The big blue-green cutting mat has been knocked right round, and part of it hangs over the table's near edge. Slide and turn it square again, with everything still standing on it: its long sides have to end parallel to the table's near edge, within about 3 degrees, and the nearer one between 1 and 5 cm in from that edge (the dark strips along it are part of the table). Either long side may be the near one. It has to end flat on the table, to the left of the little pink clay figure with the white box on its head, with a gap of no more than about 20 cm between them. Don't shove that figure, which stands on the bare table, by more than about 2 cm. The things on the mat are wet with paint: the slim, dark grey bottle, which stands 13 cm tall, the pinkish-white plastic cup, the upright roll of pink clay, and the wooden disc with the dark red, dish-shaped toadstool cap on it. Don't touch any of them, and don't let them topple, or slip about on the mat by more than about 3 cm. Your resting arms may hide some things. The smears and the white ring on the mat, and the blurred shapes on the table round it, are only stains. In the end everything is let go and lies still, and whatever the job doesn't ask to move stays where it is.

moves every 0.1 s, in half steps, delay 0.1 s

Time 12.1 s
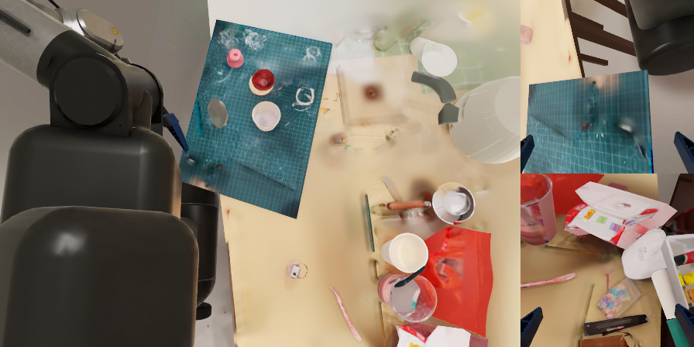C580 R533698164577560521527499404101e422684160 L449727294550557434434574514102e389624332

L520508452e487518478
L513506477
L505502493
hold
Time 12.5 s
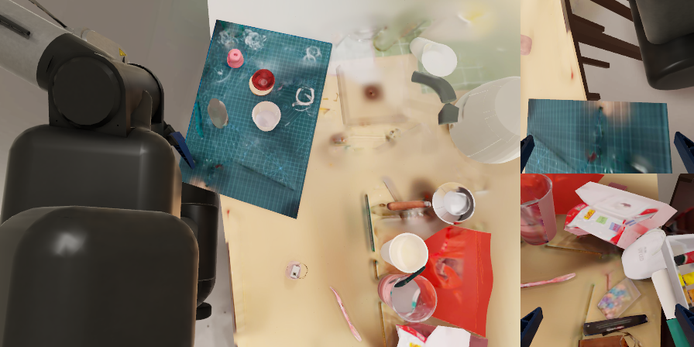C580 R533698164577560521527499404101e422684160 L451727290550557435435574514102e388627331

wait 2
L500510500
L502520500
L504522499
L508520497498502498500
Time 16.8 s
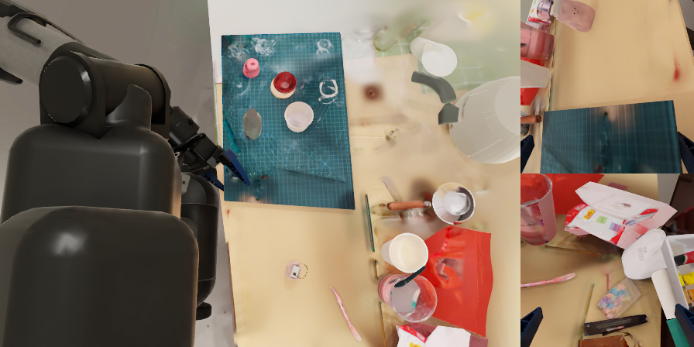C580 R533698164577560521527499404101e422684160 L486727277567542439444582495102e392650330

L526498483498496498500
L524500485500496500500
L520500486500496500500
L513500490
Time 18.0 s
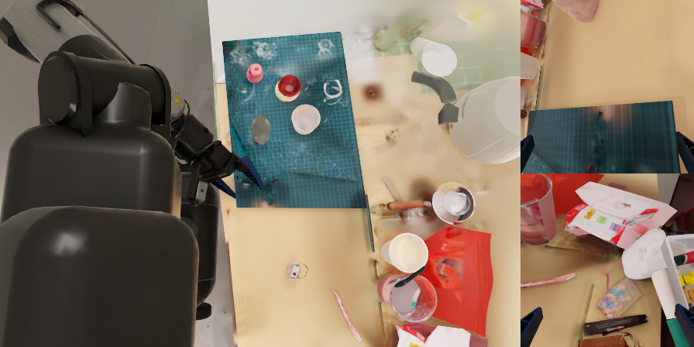C580 R533698164577560521527499404101e422684160 L492729274565550442434574490102e403651343

L477498491499502510500
L485498494
L490502497
L494502499
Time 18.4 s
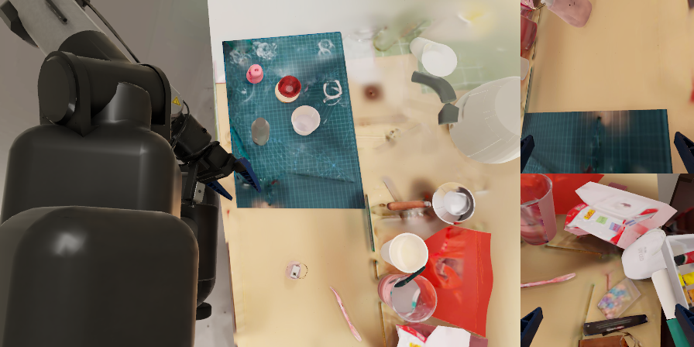C580 R533698164577560521527499404101e422684160 L490728273563551442432572490102e405649346

L496502499
L496502499
L496502499
L496502499
L496502499
L496502499
L496502499
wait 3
L491494505
L485488510
L475474521
L466464528
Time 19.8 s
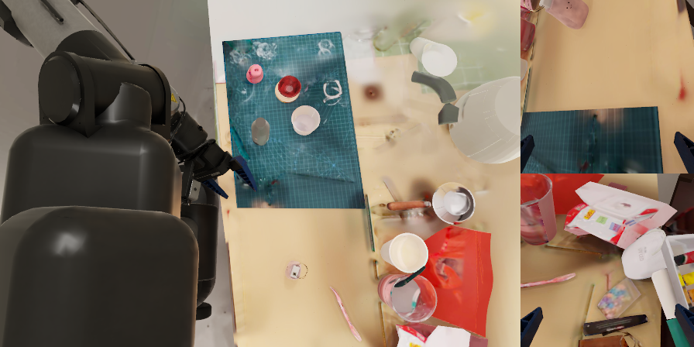C580 R533698164577560521527499404101e422684160 L486726275562551441431572491102e401644343

L461464533
L461464535
L470472528
L479480520
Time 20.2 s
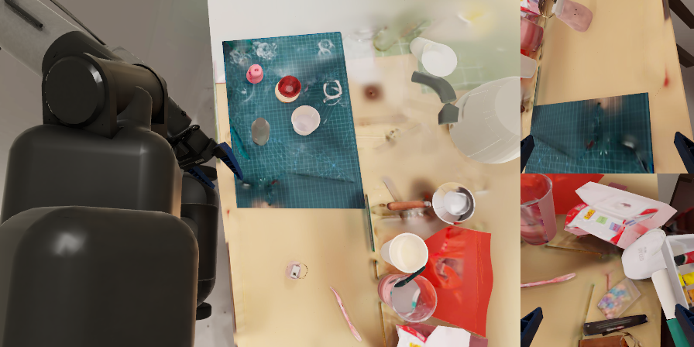C580 R533698164577560521527499404101e422684160 L478718281562552441431572490102e393633337

L493490509
L499496504
L504498502
L504498502
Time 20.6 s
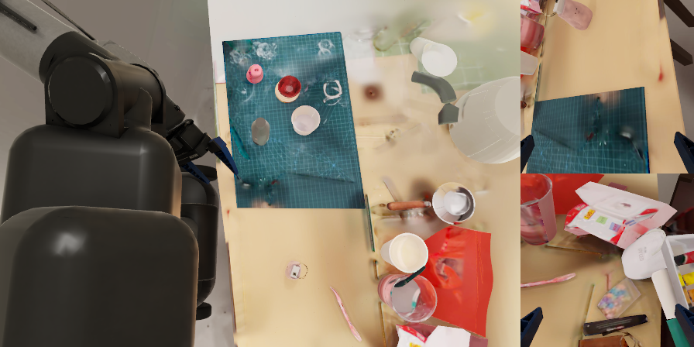C580 R533698164577560521527499404101e422684160 L477718282562552441431572490102e391630335

hold
hold
hold
hold
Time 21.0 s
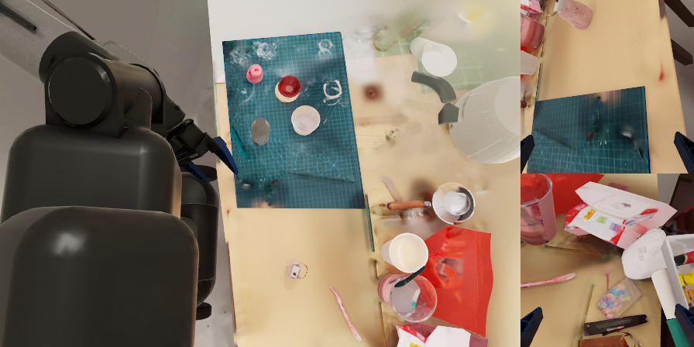C580 R533698164577560521527499404101e422684160 L477718282562552441431572490102e391630335

hold
hold
hold
hold
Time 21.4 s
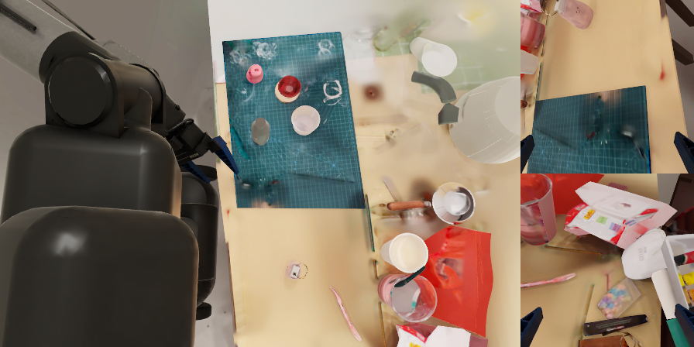C580 R533698164577560521527499404101e422684160 L477718282562552441431572490102e391630335

hold
hold
hold
hold
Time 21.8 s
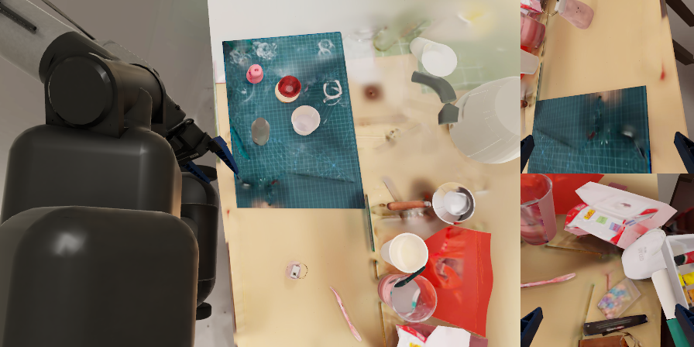C580 R533698164577560521527499404101e422684160 L477718282562552441431572490102e391630335

done
